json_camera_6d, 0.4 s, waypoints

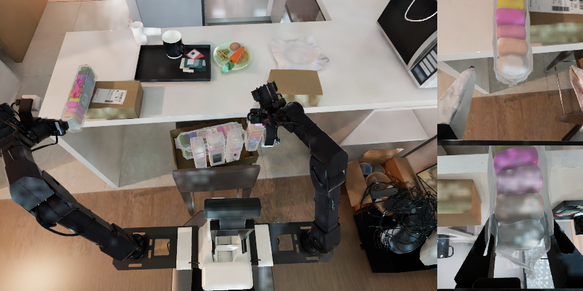R 160 -113 879, -7 -15 99, -100 4 -6, 42. L -541 -88 797, -2 -45 89, 100 -1 1, 86. Camera 844, 1 -48 -88
{"right": {"position": [0.160, -0.113, 0.879], "rotation": [0.029, 0.988, 0.151, -0.997, 0.039, -0.064], "gripper": 0.042}, "left": {"position": [-0.541, -0.088, 0.797], "rotation": [-0.002, -0.893, -0.450, 1.000, -0.009, 0.014], "gripper": 0.086}}

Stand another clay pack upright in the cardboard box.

{"right": {"position": [0.149, -0.084, 0.931], "rotation": [0.055, 0.990, 0.133, -0.997, 0.062, -0.051], "gripper": 0.000}, "left": {"position": [-0.543, -0.088, 0.797], "rotation": [-0.003, -0.894, -0.449, 1.000, -0.011, 0.013], "gripper": 0.086}}
